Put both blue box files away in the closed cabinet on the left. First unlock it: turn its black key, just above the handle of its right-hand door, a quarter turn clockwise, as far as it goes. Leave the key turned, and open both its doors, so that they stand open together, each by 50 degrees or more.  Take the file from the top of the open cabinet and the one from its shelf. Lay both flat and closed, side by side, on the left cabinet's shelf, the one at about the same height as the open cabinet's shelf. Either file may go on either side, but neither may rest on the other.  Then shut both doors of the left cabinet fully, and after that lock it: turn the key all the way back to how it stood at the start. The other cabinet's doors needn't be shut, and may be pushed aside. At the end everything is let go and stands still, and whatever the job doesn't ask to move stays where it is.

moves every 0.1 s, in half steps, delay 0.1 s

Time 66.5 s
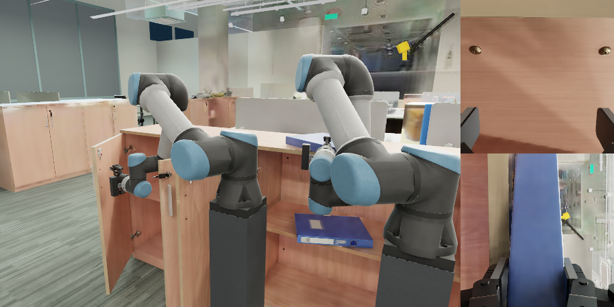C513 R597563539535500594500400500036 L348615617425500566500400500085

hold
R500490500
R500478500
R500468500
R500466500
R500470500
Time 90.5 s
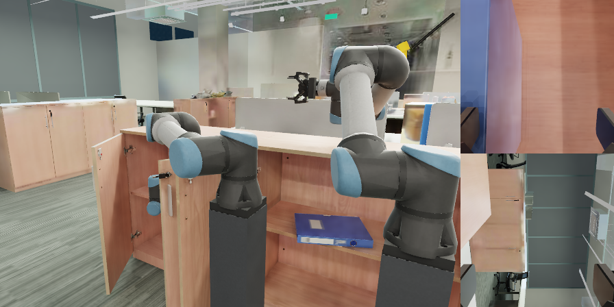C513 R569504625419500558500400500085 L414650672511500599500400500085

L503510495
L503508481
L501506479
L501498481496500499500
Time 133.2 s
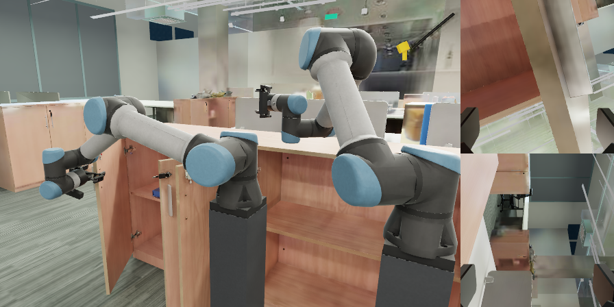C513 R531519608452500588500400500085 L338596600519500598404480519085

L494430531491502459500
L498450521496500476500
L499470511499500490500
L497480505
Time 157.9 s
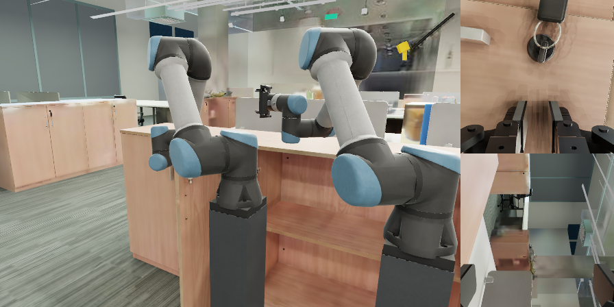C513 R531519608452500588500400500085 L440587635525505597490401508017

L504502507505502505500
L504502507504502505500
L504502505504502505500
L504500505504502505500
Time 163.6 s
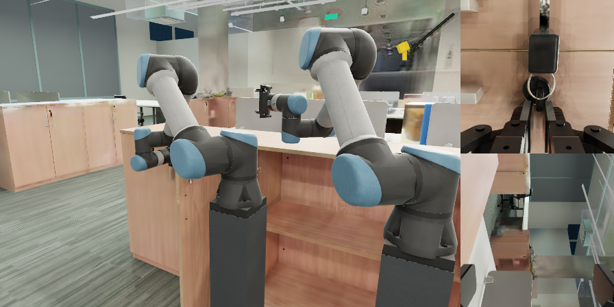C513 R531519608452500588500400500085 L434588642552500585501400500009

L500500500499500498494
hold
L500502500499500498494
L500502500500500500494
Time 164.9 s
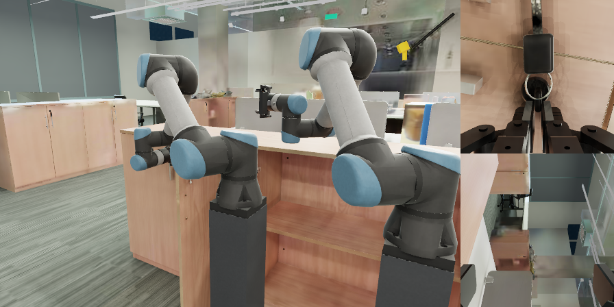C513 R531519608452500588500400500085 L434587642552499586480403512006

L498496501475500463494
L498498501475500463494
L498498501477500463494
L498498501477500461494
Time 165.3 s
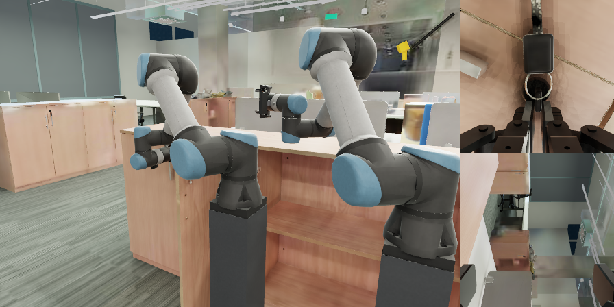C513 R531519608452500588500400500085 L434586643552500585458413526006

L498498501477500461494
L496498501475500461494
L496498499475500461494
L496498501475500461494
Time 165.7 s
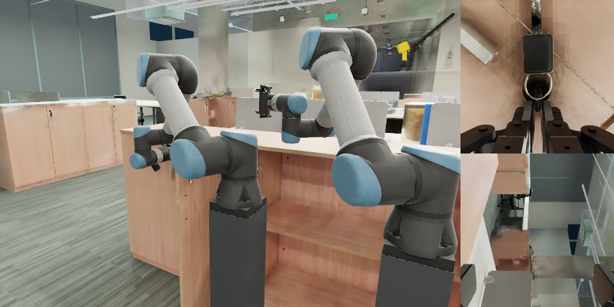C513 R531519608452500588500400500085 L433585643552500585438431538006

L496498501477500461494
L498498501477500463494
L496500501478500465494
L498500501485500475494
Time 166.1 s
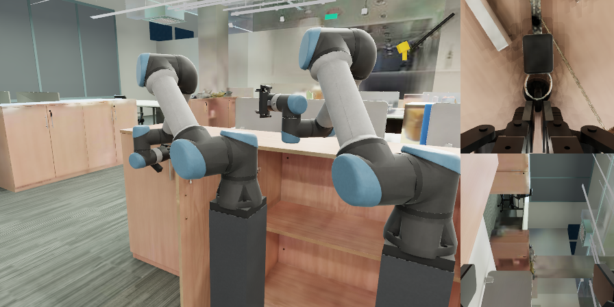C513 R531519608452500588500400500085 L432584644552500586424453546006

L498500501485500475494
L498500501482500472494
L498500501485500475494
L499500502485500475494
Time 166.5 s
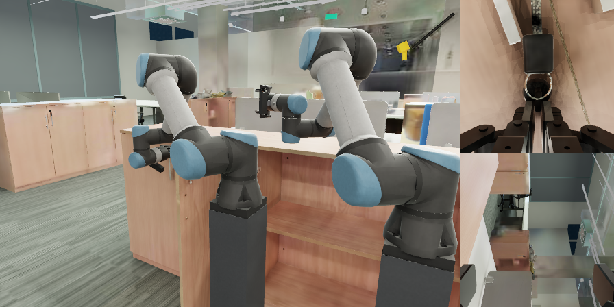C513 R531519608452500588500400500085 L431584644552500586418472550006

L499500502484500473494
L501500502485500475494
L498500501485502475494
L499500502482502472494
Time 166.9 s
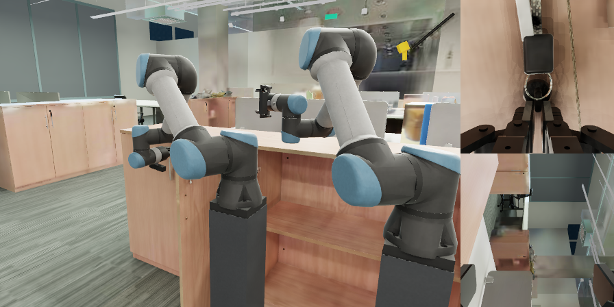C513 R531519608452500588500400500085 L431584644551500586415488551006

L501500502485502477494
L501500502492500486494
L500500500496500493494
L502500499496500495494
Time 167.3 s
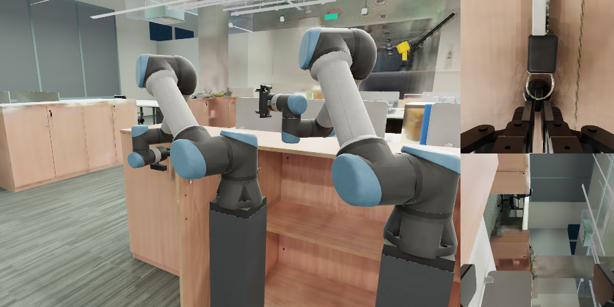C513 R531519608452500588500400500085 L430584644552500585415503552006

hold
hold
hold
L502500499500500500520
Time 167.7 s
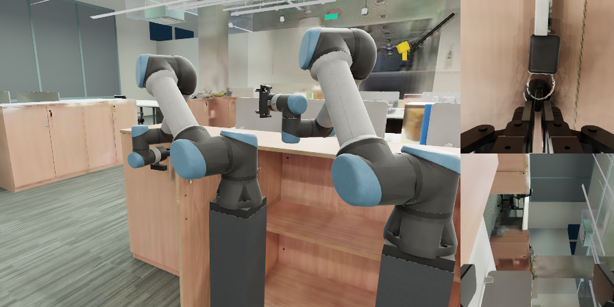C513 R531519608452500588500400500085 L430584644552500586415503552006

L502500499500500500520
L502500499500500500540
L500500500500500500540
L501500502500500500540
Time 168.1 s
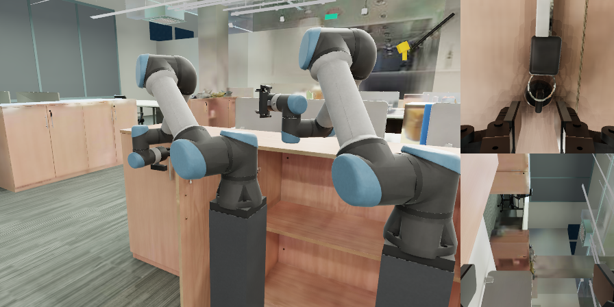C513 R531519608452500588500400500085 L431585644552500586415503552038

L501498502500500500540
L501498502500500500535
L500498500500500500522
L500498500500500500510
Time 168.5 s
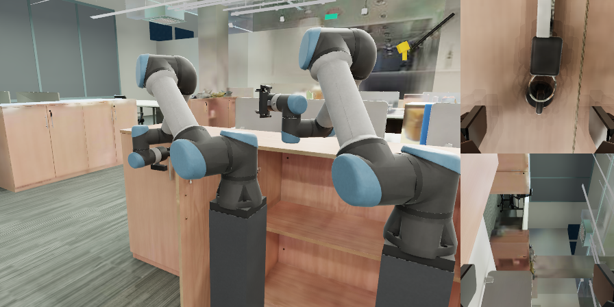C513 R531519608452500588500400500085 L431585644552500586415504552084

hold
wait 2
L471498460501500502500
L425498384504500505500
L408498353504500507500
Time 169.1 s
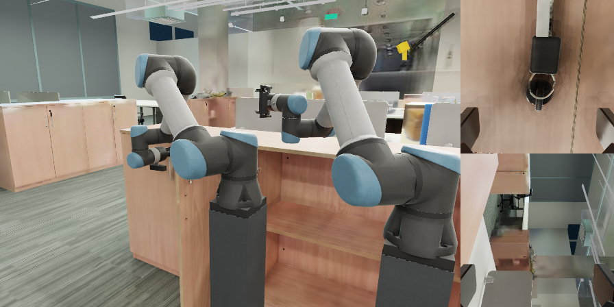C513 R531519608452500588500400500085 L426585637552500586415503552085

L444498401
L483498469
hold
hold
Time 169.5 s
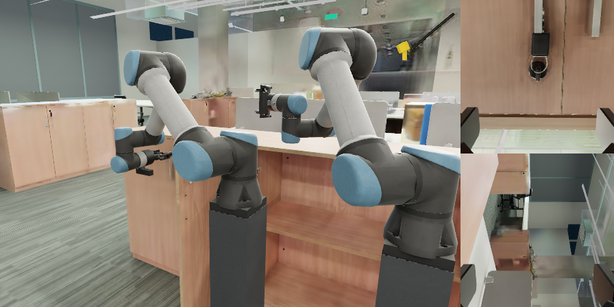C513 R531519608452500588500400500085 L419585625552500586414500552085

hold
hold
hold
hold
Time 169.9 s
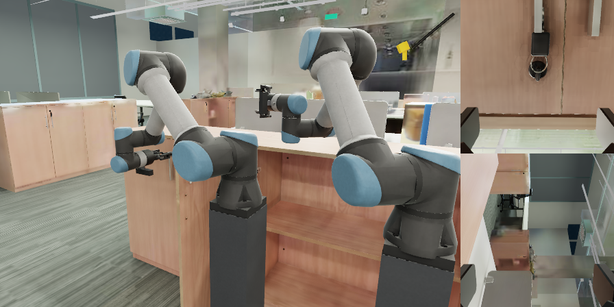C513 R531519608452500588500400500085 L418584625552500586414500552085

hold
hold
hold
hold
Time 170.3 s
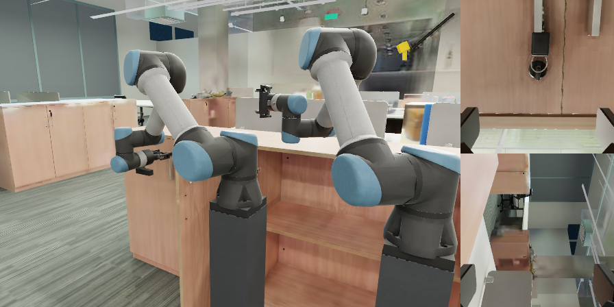C513 R531519608452500588500400500085 L418584625552500586414500552085

hold
hold
hold
hold
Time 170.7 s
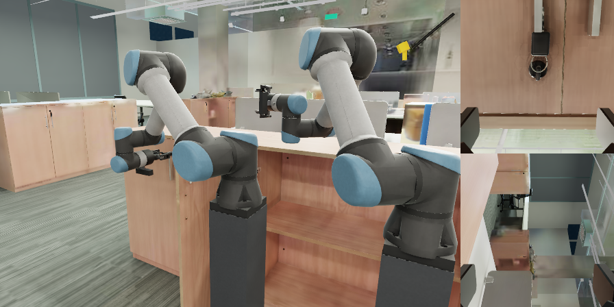C513 R531519608452500588500400500085 L418584625552500586414500552085

done
